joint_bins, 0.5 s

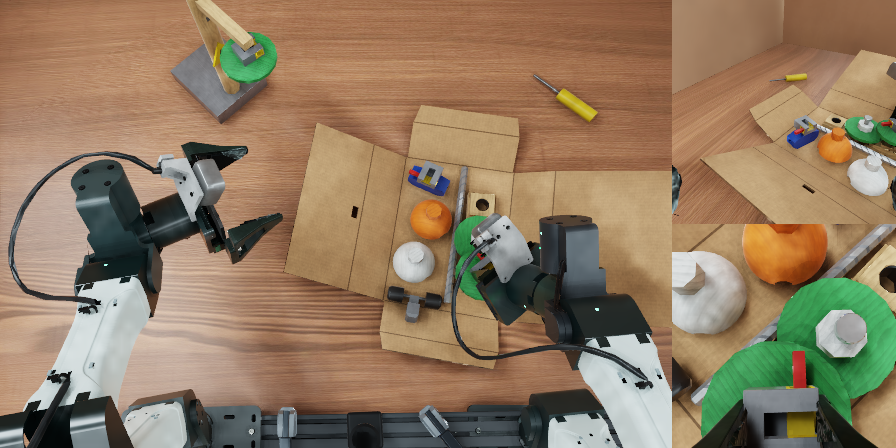R joints 6 55 27 -33 -16 -29, 221 -180 69, 44 35 -83, 61 -79 -1, 33. L joints 9 74 31 17 72 23, 304 136 207, 44 -88 -16, -89 -45 1, 94. Camera 20 2 890, 32 4 -95, -1 -100 -5

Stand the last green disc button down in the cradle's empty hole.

128 128 127 128 128 130 122 128 128 128 128 128 128 254
